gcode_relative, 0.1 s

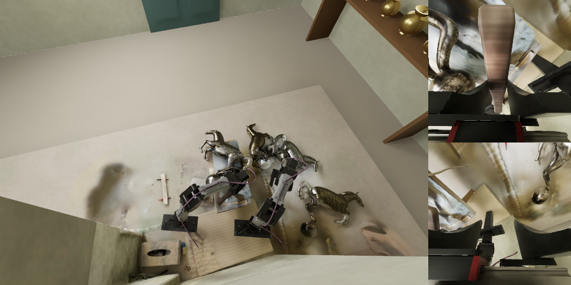R 230 -370 391, 11 -9 -99, -28 -96 6, 80. L 207 -88 327, 15 -20 -97, -68 -73 4, 42. Camera -163 3 1672, 47 3 -88, 7 -100 0

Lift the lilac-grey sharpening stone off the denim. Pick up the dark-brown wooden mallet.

T1 G91 G1 X-0.1 Y-0.4 Z-0.1 A0.0 B0.0 C0.0 S79.6
T2 G91 G1 X1.7 Y-6.4 Z-8.3 A-0.5 B-0.3 C-0.9 S0.0
